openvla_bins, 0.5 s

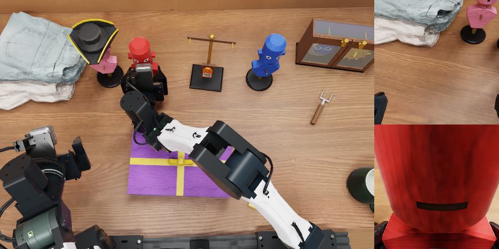R -122 -156 911, -7 -86 51, 100 -6 2, 78. L -294 48 722, -18 -56 81, 97 -21 6, 91. Camera 899, 0 -33 -94

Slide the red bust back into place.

128 129 130 128 128 128 204 128 128 128 128 128 128 255
